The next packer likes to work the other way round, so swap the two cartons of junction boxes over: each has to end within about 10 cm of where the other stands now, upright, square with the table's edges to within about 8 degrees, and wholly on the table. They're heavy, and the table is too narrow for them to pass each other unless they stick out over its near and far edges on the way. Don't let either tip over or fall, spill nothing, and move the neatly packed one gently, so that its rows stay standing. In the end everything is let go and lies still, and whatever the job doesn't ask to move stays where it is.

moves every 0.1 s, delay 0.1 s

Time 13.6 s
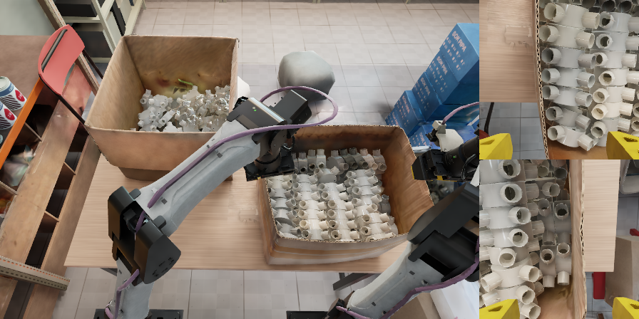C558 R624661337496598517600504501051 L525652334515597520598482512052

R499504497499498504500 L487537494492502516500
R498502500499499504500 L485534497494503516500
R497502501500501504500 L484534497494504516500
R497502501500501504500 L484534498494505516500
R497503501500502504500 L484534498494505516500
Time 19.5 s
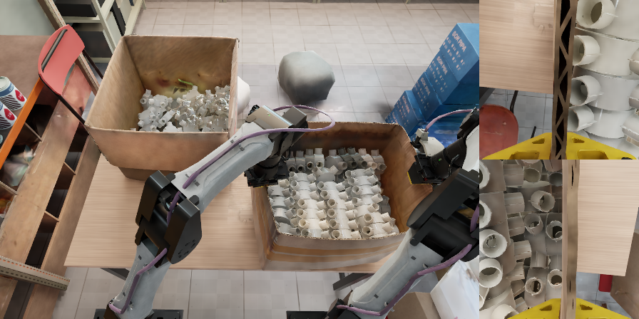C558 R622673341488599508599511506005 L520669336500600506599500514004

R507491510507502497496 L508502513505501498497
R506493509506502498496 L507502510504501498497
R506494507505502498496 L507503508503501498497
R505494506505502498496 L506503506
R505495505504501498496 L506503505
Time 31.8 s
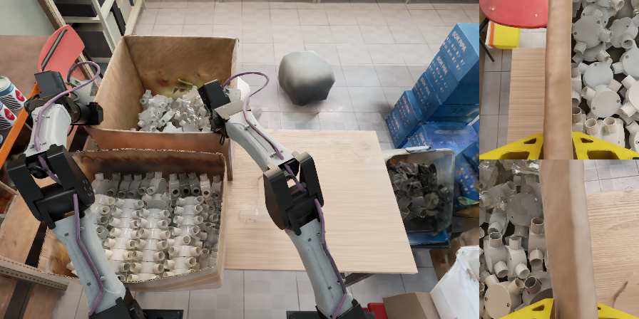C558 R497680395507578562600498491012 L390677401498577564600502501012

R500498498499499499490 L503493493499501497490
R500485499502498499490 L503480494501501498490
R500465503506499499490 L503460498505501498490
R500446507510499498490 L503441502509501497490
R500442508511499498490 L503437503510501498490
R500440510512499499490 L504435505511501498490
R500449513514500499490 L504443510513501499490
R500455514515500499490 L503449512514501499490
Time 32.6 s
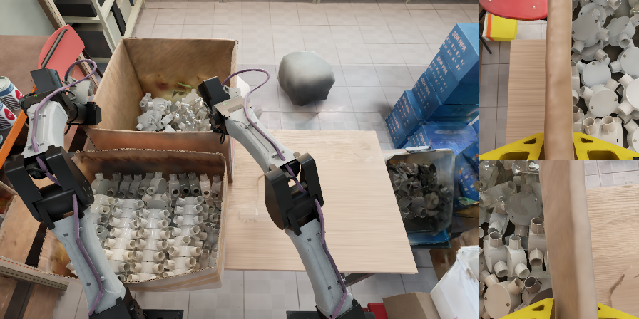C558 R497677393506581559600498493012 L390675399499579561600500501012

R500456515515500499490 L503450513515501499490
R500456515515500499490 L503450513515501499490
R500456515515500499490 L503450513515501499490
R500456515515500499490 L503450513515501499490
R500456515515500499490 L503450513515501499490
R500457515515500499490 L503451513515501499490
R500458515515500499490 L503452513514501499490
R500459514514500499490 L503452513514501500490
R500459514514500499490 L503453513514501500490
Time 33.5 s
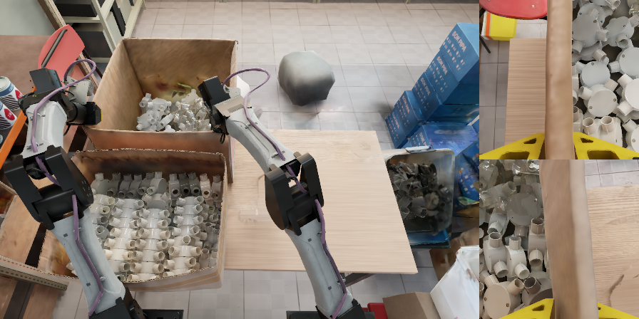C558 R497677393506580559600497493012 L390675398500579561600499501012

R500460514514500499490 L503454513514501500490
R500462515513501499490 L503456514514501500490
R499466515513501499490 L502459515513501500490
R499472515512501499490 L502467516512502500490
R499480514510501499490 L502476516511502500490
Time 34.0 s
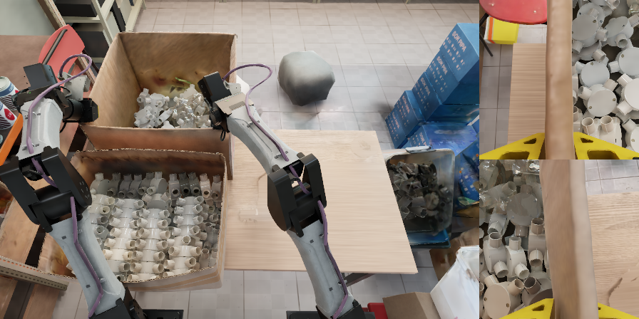C558 R497672394505579562600498494012 L390669398499578563600500502012

R499486512508501499490 L502483515509502500490
R499492510506501499490 L501487512507501500490
R499496507504501500490 L501490508505501501490
R499500505503501500490 L501493506503501501490
R499502504 L500496505
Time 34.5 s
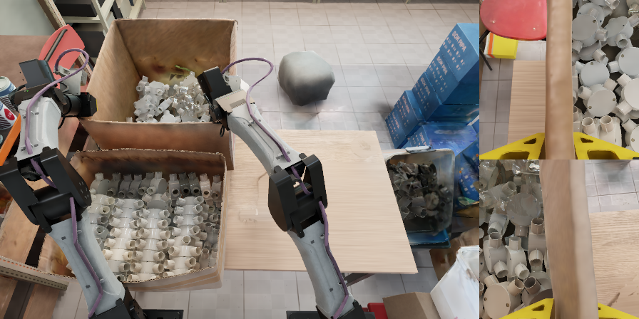C558 R497667396506574567600498493012 L390665400500573568600498501012

R499503503 L500497504
R499503503 L499498503
R500504502 L500501502
R501504501 L500502502
R501504501 L500503502
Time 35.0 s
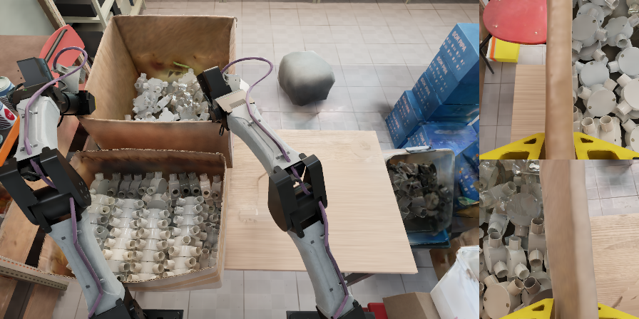C558 R496666397505573568600499494012 L390663401500572569600499501012

R501504501 L500503502
R501504501 L500503502
R501504501 L500502502
R501504501 L500502502
R501504501 L500502502
R501504501 L500503501
R502504501 L501504501
R502504501 L501504501
R502504501 L501504501
R503498500 L502500500499501500490
R504491499499501499490 L503495498498501500490
R512486496497502499490 L510496493494501499490
R519483494496503499490 L518499488491501499490
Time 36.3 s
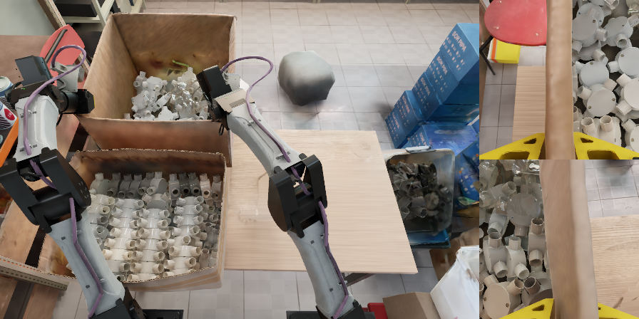C558 R496664397505573568600499494012 L390661401500572569600499501012

R533489492496502500490 L532507485490500500490
R547492491496502501490 L546513483489500500490
R564489493498501502490 L563510484491499501490
R570479498501499504490 L571500487495498502490
R571468508507497505490 L572487494501497504490
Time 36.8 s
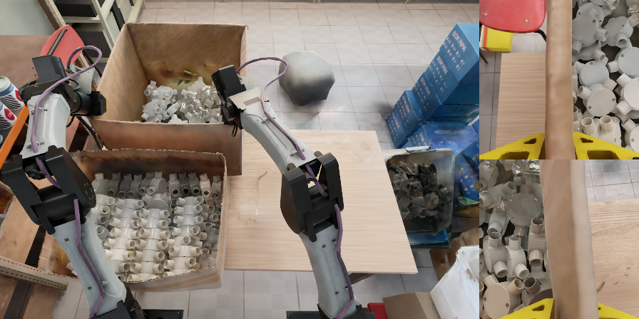C558 R509667392507579561600497492012 L402665398501578563600499500012

R568460519513497508490 L568474502507496506490
R562454525518496510490 L562466507511495508490
R558452528521495511490 L558463510514494509490
R556452528521494511490 L556465510514494509490
R556453526521493511490 L556468509514493509490
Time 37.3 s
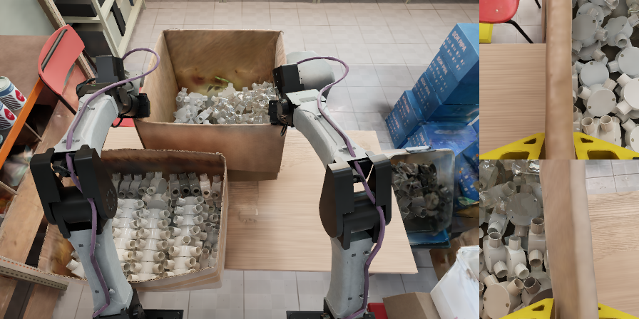C558 R540666393507580560600497493012 L434665398501579561600498500012

R557455524520493511490 L557472509513493509490
R557456523520492511490 L557475508513493509490
R556455522521491511490 L557475508513492509490
R556453522522491511490 L556473511514492508490
R556451524523490511490 L556470514515492508490
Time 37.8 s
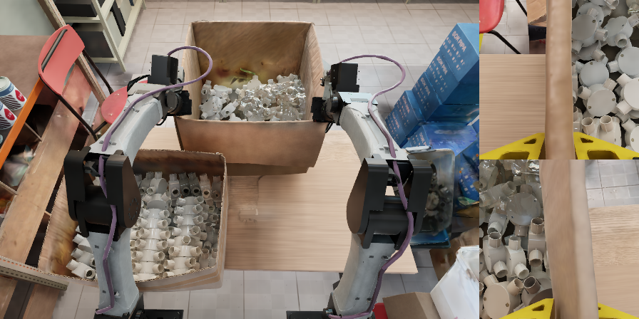C558 R569664395505577563600498494012 L462662398500576565600499502012

R556449526524490511490 L557468518516492508490
R557447528525490510490 L558469522517491508490
R559447530526488509490 L559472522517490507490
R557447524525487509490 L557473515516489507490
R554448516524486509490 L553474506515488507490
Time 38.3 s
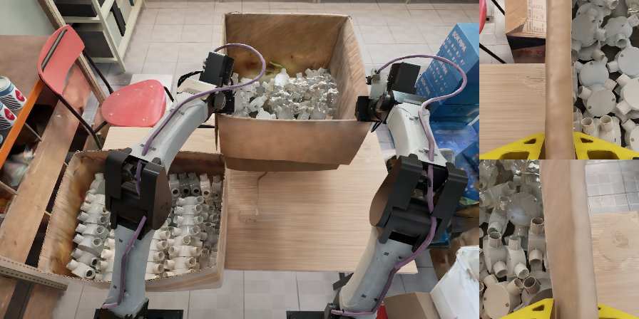C558 R599661395505574567600499493012 L492657399500573569600499501012

R546451501523485509490 L544475491514487507490
R538454491523484509490 L537476480513487508490
R525458479523484509490 L524478468513486508490
R515457470523484509490 L514478461514486508490
R500452462525484509490 L500476454515486508490
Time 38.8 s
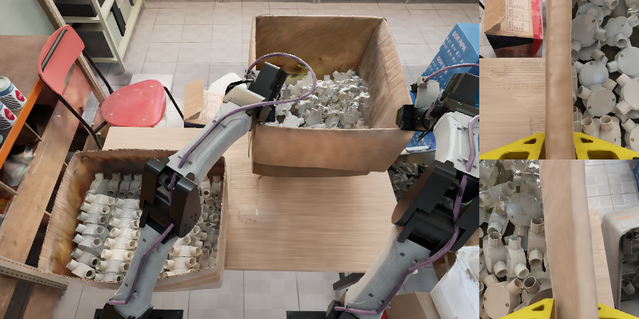C558 R624661384506574567600499493012 L517658389500573569600499500012

R489440460528483509490 L489465450518486508490
R481428463533482509490 L481454453523486508490
R477419470537482509490 L478447459527485508490
R476417475541482509490 L478447464530485508490
R477422476542482509490 L479452466531486509490
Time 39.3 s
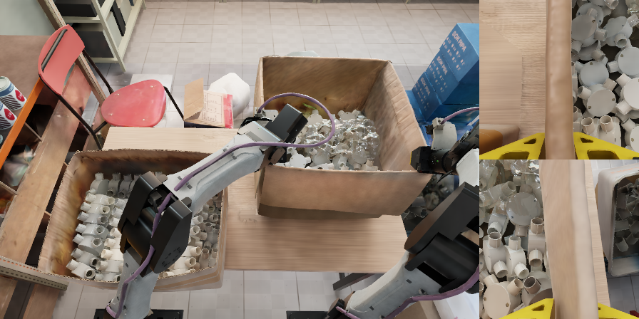C558 R628668355505581559600499493012 L521664360499579561600501500012

R477431476541482509490 L479463466531486509490
R476440476539482509490 L479472464529485509490
R475448481538482509490 L478479468527485510490
R474452485537482509490 L477483473526486511490
R474453497537482510490 L476484484525486510490
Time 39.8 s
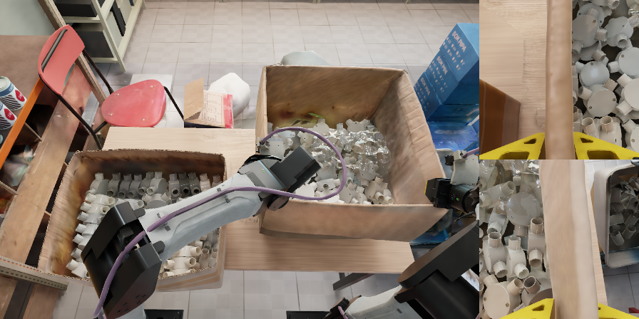C558 R629667332506577564600499492012 L522663338499575566600501500012

R473452507538482510490 L475484493526486510490
R472451519539482510490 L474482505527486511490
R471451525540482511490 L473481512528487511490
R471454526540483512490 L474481518529488512490
R471459526540484512490 L474484520529489513490
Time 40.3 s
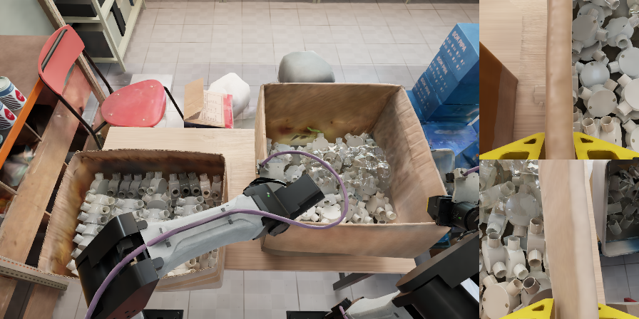C558 R629670325506578562600497494012 L522668328499577564600499502012

R471467526540484513490 L473486522528489514490
R470476527539483514490 L472491521527489515490
R469485527538483516490 L470493521527488516490
R468491527537483517490 L469495520526488517490
R467497527536482517490 L467497520525488518490
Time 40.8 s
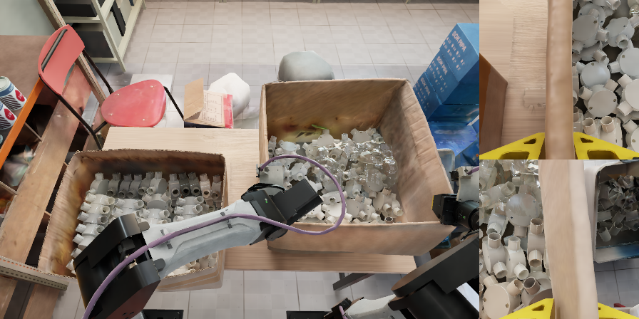C558 R631667325510576564599492493012 L524670328503575566600494502012

R465503527535482518490 L466499519525488519490
R463509526534482519490 L465502517523488520490
R463508526532482519490 L464503516522488521490
R468490529528482516490 L469502514519489518490
R472479530528482515490 L473501513519489516490
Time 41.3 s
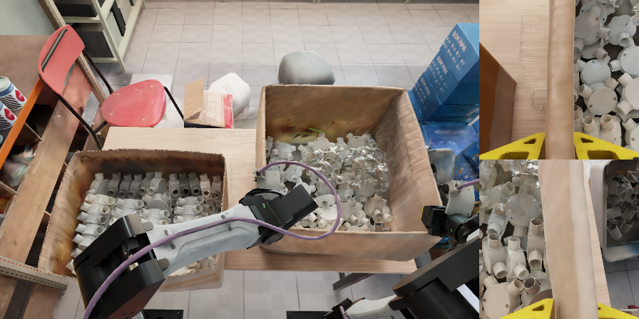C558 R628677322508574566600498491012 L521674328500575566600499501012

R471479529526483515540 L473504512517490517540
R470483526524483516540 L471508510516491518540
R467490517518485519529 L466510505513492523529
R457520498503489530500 L452530496505494534500
R455532482491494536500 L442536485498496542500
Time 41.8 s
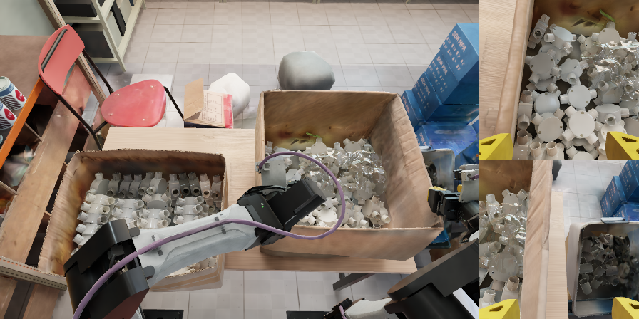C558 R633660331513554583598478499051 L531660331515564576596471505051

R456530472484498536500 L434540476492497548500
R459519460478502534500 L433529467488500548500
R462515450473505533500 L435521460485502548500
R461523448471506536500 L433527461484502550500
R458535450471506539500 L431539465484501553500
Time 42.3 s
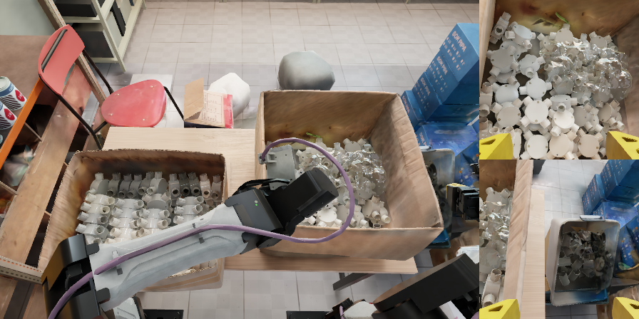C558 R636646325523557578595468495051 L536641323531563571590456500051

R453552460475504543500 L429563476487499557500
R450560469479502544500 L428579485490498560500
R449563478484500544500 L428586494494497561500
R451560483487499543500 L430584499497496559500
R452556487490499541500 L433579502499496557500
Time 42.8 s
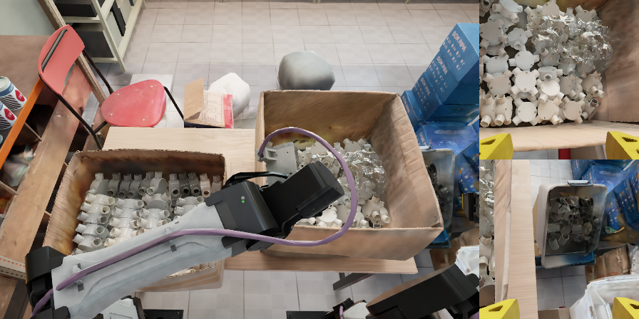C558 R637642316530569566594467492051 L535633315537570561589454499051

R453553489492499541500 L434577504500496556500
R453553490492499541500 L435576505501496556500
R453553490492498541500 L435576505501496556500
R455551491493498539500 L436574506501496555500
R457546491494498536500 L439569506502496552500
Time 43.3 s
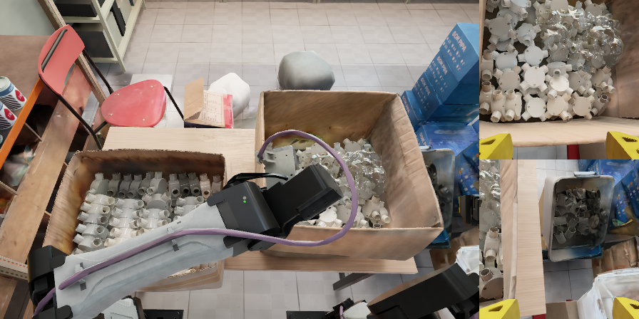C558 R635645315526572564596472492051 L533637314532573560592460499051

R459537492495498531500 L443554505503496545500
R461528492495498526500 L449535504504496537500
R466519492495498521500 L456516505505496528500
R471514492495498517500 L463505505506496522500
R476511492495498513500 L468501505506496517500
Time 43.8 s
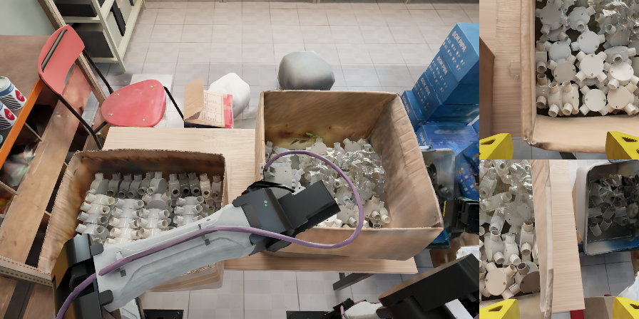C558 R630653315511577563599491493051 L526652314511581558599488498051

R481509492496499510500 L473501504505496514500
R485507493496499507500 L479500503504496511500
R489505494497499505500 L485499502503497507500
R493504496497500503500 L490499502502497504500
R496502497 L495499502
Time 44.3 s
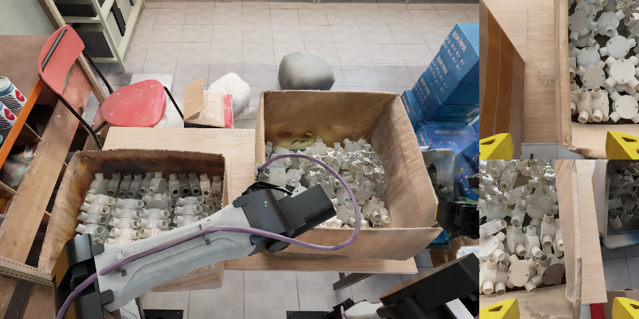C558 R625655313503579561600500494051 L520652315500579561600501500051

R499501499
hold
L502500500
L502500500
L502500500
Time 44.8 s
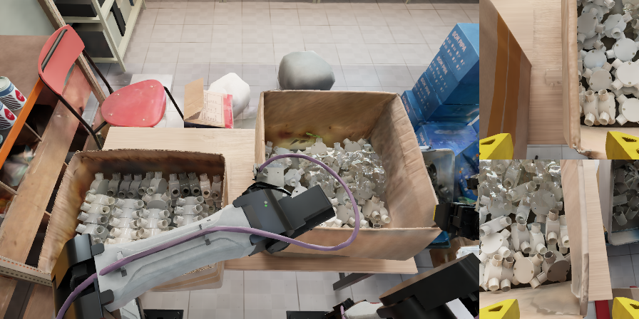C558 R624655313502580561600502494051 L519652315497579562600502501051

R502500499 L502500500
L502500500
R500499499 L501500500
R499498500 L500500500
R489496500499500499500 L490500499499501499500
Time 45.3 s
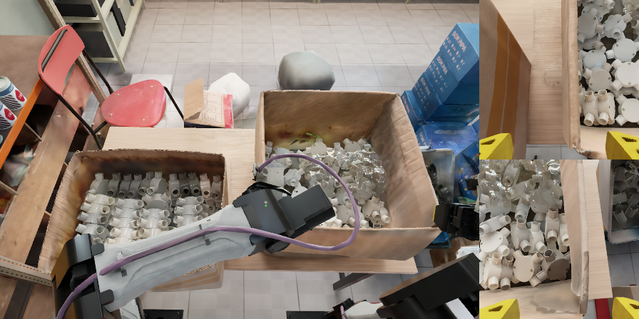C558 R624656312502580560600502494051 L519652315497579562600502502051

R479494500 L480500499498501499500
R456491500497499500500 L457498498496500498500
R439489499495499500500 L442492499494500496500
R422491498493500501500 L426489497493501495500
R414495495491502503500 L420491496491503495500
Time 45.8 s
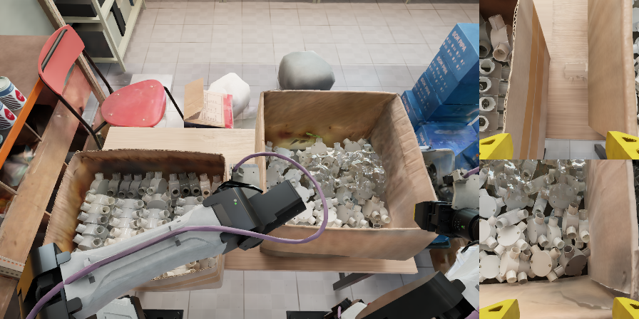C558 R610654313501582557600500498051 L503654316494581558600503505051

R411499492489505504500 L417496493490505496500
R412502491488507504500 L417500492489507497500
R414504490487509504500 L419502489488509498500
R418505490487512504500 L421503488487511498500
R422505491487515503500 L424504488487513498500
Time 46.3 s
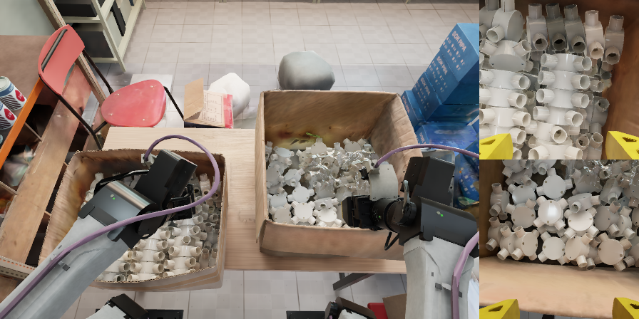C558 R568652313494588547599502510051 L464651317494587549599498515051

R425503492488517501500 L426504488487515497500
R425499497490518500500 L429504489488517496500
R424494502493518500500 L430499493491518495500
R422497504494518501500 L431498499494519494500
R420500504495516501500 L429499501496518495500
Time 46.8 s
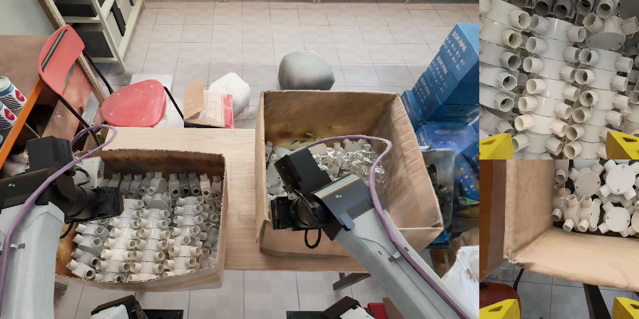C558 R530656309494595529599503510051 L425654313495595530598499520051

R422507504495514502500 L432506502497517496500
R425512504496512502500 L435510502497515496500
R440513504497510502500 L449511503499513497500
R449511505499508503500 L459509504501511498500
R467505506500507503500 L478503505503509499500
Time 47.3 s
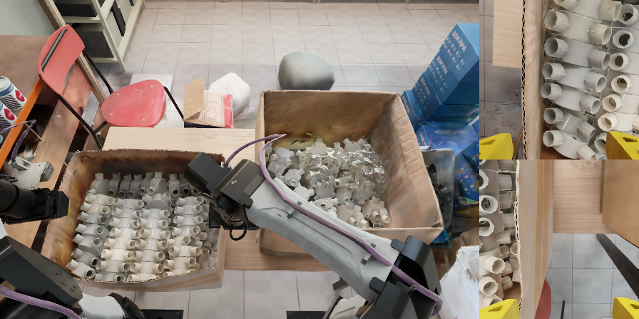C558 R500662309497598519600503502051 L395661311502598519599495513051

R479500505501505503500 L487497506504507499500
R488497505501504502500 L495494507505506500500
R492496503502502502500 L498493507505504499500
R493497503 L501494506505503499500
R495497502 L501494506505502499500
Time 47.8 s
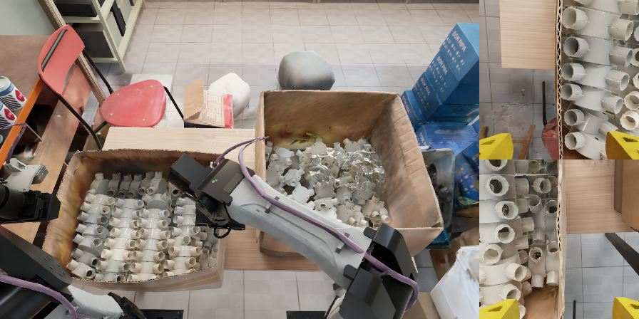C558 R494664310496598519600504498051 L390663311503598517600495508051

R495497502 L501494505505502499500
R495497502 L501494505505502499500
R496498502 L501494505505501499500
R497498503 L500494504504501499500
R499499503 L500495503
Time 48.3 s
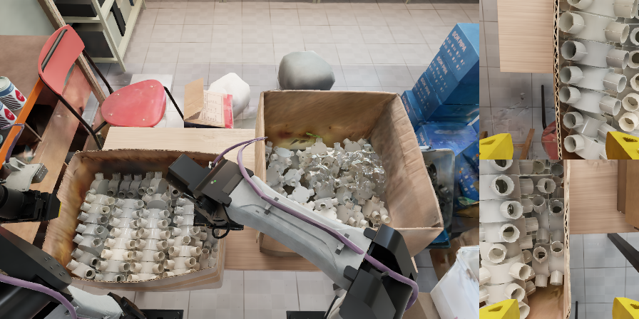C558 R493663309495598520600505498051 L391662312505598520600494506051

R499500502 L500497502
hold
hold
hold
R501509508 L501509506
R501518515 L501518513
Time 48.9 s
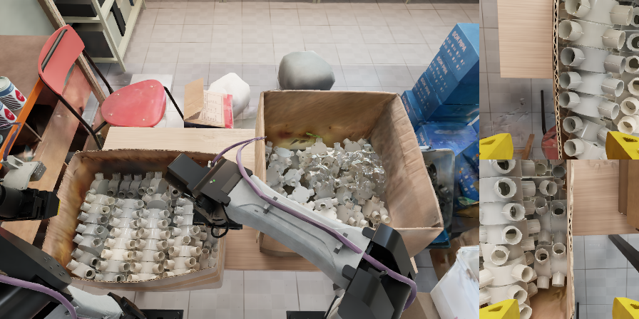C558 R493663310495598520600506497051 L390661313505597522600494506051

R501532521 L501533519
R504544524 L501548522
R505544517499499499489 L500549515498498499490
R502537510499498500489 L498542510499497500490
R499524504500498502479 L496528506500497502479
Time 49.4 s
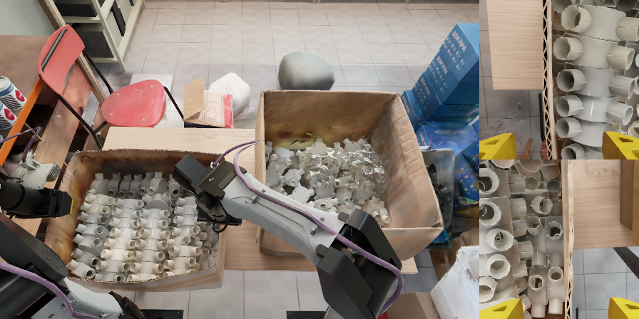C558 R493675316497598520600504496044 L392673318507597521600492504045

R499516503500498502485 L496520504500498502484
R501511501500499501492 L497515502499498501491
R502508500 L499513500
R504507499498499500484 L501512499498499500485
R505507498498499499485 L502512498497499499485
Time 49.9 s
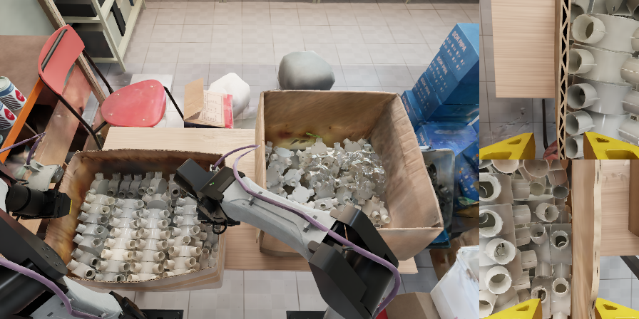C558 R492679317495597522600506497022 L390676320504597524600494505023

R505507497498499499492 L503511498497499499492
R502506497 L502509498497499499500
R502505497 L501506498
R502503498 L500503499
R502501499498500500489 L500501499499500501488
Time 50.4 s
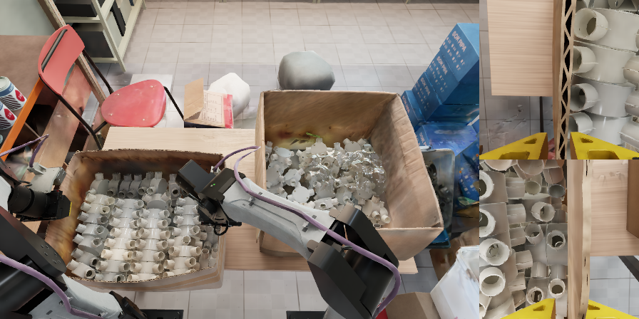C558 R492681317495598521600505498011 L391679320505597522600493506012

R502500499499500500489 L500500499500500501488
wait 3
R499492499 L499492499
R499483499 L499483499
R499468500 L499468499
R498452501 L499452501
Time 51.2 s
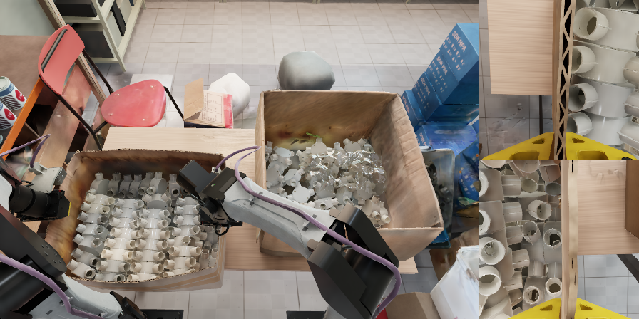C558 R493681317496598520600505498004 L391679320505598521600494507004

R498449501 L499449501
R500449501503499501496 L501447499
R501459503505499502496 L502456501505501501497
R500468508508499502496 L501463506508501502497
R500469511510499502496 L501465509509501502497
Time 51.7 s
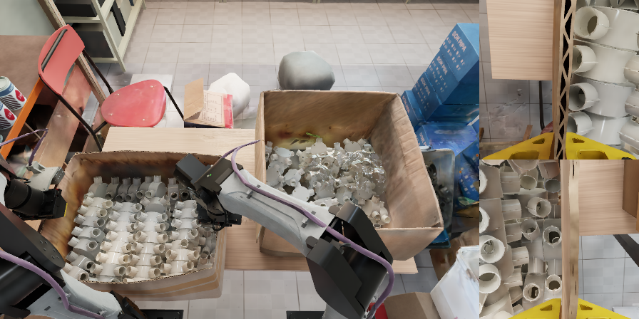C558 R493677314497599511600503497004 L390677318506599513600493507004

R500469511510499502496 L501464509510501502497
R500469511510499502496 L501464509510501502497
R500469511510499502496 L501464509510501502497
R500469511510499502496 L501464509510501502497
R500470511510499502496 L501465509510501502497
R499471511510499502496 L500465509509501502497
R499474511510500503496 L500466509509501502497
R499479510509500503496 L499469509509501503497
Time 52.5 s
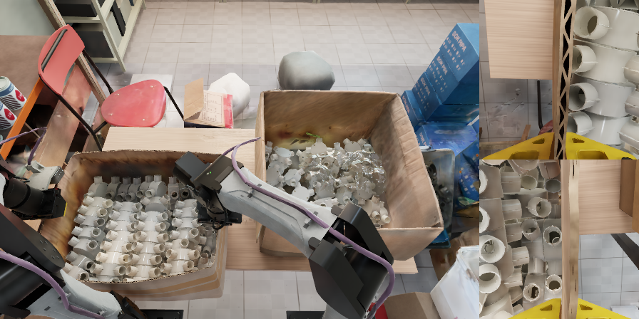C558 R493674314498599512600503497004 L391675318507599514599492507004

R500486510508500502496 L499476508508500503497
R499492508506500501496 L499487506506500502497
R498499506 L498496505503501501497
R497504504 L497502503
R497505503 L497503502
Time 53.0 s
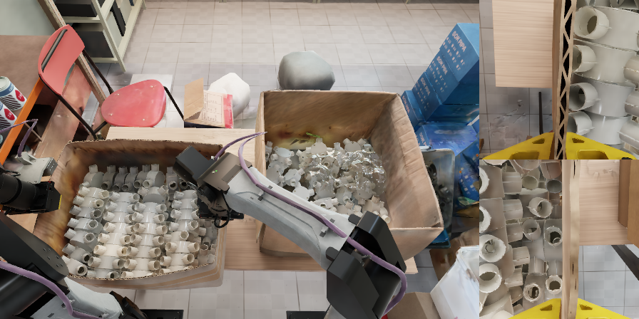C558 R494669316496598519600505498004 L391667319505598521600493507004

R497505502 L497503502
R497505503 L497503503
R497505504 L497503503
R497504510 L497504507
R495504515501501501496 L497505511
R493503525502500502496 L496505522501500502497
R493504535502501502496 L495505532
R493504548502501503496 L494505545502500503497
R491503555503501504496 L493504553503500503497
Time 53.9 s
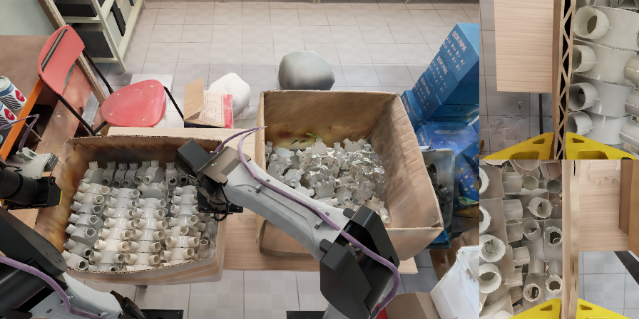C558 R493669321495598519600505499004 L391667324505598521600493507004

R490503561503500504496 L492502559504500504497
R490502563503500505496 L492501561504500505497
R490502562502500505496 L492500560504499505497
R490501558502500506496 L493500557503499505497
R491502549501500506496 L493501549503500505497
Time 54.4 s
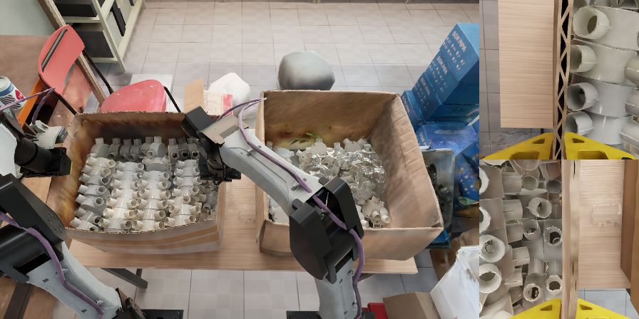C558 R492670344495597523600505499004 L389669346504597525600494507004

R491503541500501506496 L494502542502500505497
R491505530499500506496 L494504530501500505497
R492507521499501506496 L494505523501500505497
R492508513499501507496 L494506515501500505497
R492508509499501507496 L494506511501500505497
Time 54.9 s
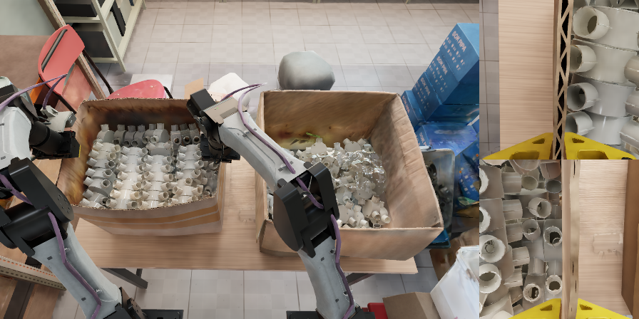C558 R491674357495597523600505499004 L389672359504597525600494508004

R491509509500501507496 L494506510502500505497
R491510509501500507496 L494506510503500505497
R491512509502501507496 L494508510504500505497
R491515509502501507496 L494512510504500505497
R494516507500501506496 L496515508502500504497
